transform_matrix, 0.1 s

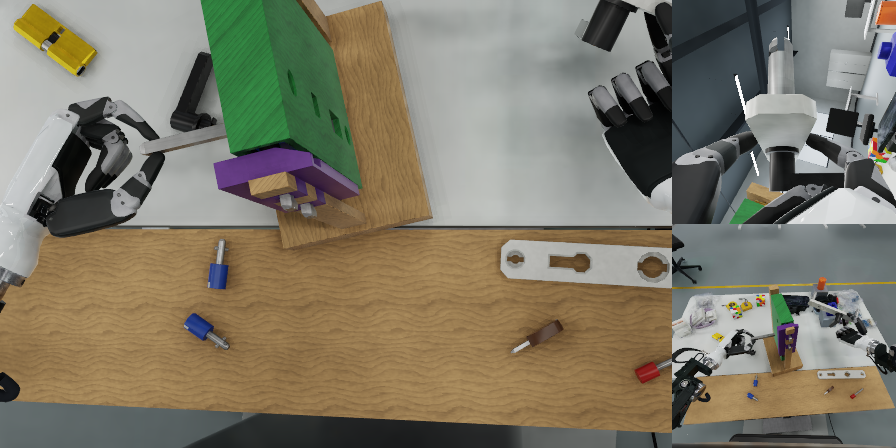R 534 -242 222, 85 39 35, 34 9 -94, 37, tips -3 106 205, -4 164 211, -13 120 143, -34 125 144, -52 130 146. L 403 132 226, 30 -95 -11, 95 30 1, 9, tips 11 121 203, 12 151 207, 20 119 144, 41 125 145, 59 131 146. Camera 317 -162 859, 6 22 -97, 12 -97 -21
right matrix: 0.395 0.342 0.853 0.534 -0.917 0.088 0.389 -0.242 0.058 -0.936 0.348 0.222; gripper: 0.037; thumb: -0.003 0.106 0.205; index: -0.004 0.164 0.211; middle: -0.013 0.120 0.143; ring: -0.034 0.125 0.144; little: -0.052 0.130 0.146
left matrix: -0.027 0.954 0.298 0.403 0.103 0.299 -0.949 0.132 -0.994 0.005 -0.106 0.226; gripper: 0.009; thumb: 0.011 0.121 0.203; index: 0.012 0.151 0.207; middle: 0.020 0.119 0.144; ring: 0.041 0.125 0.145; little: 0.059 0.131 0.146

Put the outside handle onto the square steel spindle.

right matrix: 0.463 0.413 0.784 0.531 -0.867 0.027 0.498 -0.232 0.184 -0.910 0.371 0.224; gripper: 0.000; thumb: -0.003 0.105 0.205
left matrix: -0.027 0.954 0.297 0.402 0.103 0.299 -0.949 0.132 -0.994 0.005 -0.106 0.226; gripper: 0.000; thumb: 0.011 0.120 0.204; index: 0.012 0.152 0.207
